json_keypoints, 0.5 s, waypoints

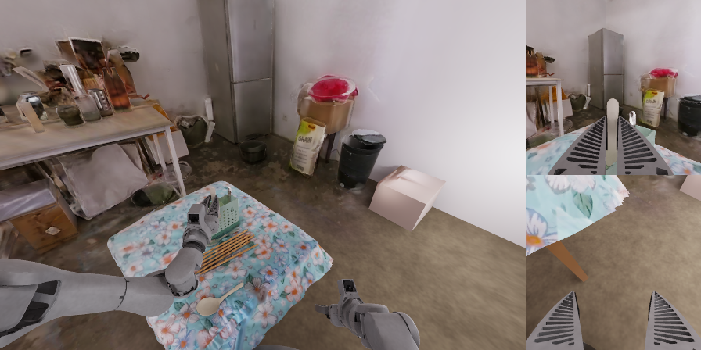R 438 -235 -124, 51 -1 -86, -2 -100 0, 119. L 691 227 191, 100 -3 -4, -3 -100 0, 16. Base. Camera 40 27 721, 84 0 -54, 0 -100 0
{"right": {"points": [376.5, -233.4, -20.6, 439.1, -165.0, -123.8, 436.1, -304.1, -124.1]}, "left": {"points": [571.0, 231.0, 195.1, 690.3, 209.2, 190.6, 691.4, 245.4, 190.7]}, "base": [0.0, 0.0, 0.000]}

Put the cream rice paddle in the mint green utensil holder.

{"right": {"points": [376.8, -233.5, -20.3, 439.3, -165.0, -123.5, 436.2, -304.2, -123.8]}, "left": {"points": [573.8, 230.7, 196.0, 693.4, 216.9, 191.7, 694.0, 236.9, 191.7]}}
